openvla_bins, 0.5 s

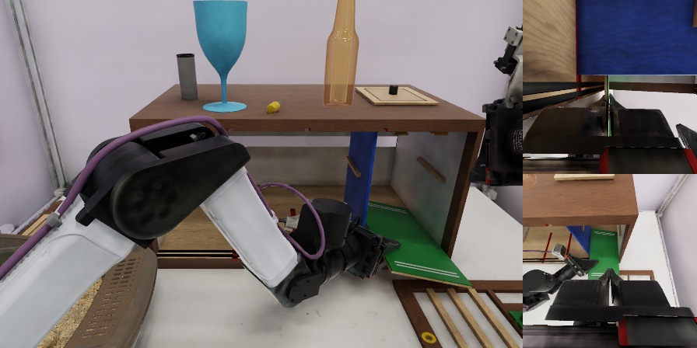R 300 -3 491, 0 -2 100, 100 0 0, 0. L 226 126 631, 68 -12 72, 23 -90 -37, 6. Camera 425, 0 -92 -40

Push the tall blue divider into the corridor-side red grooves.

128 128 128 128 128 128 0 128 128 128 128 128 128 0
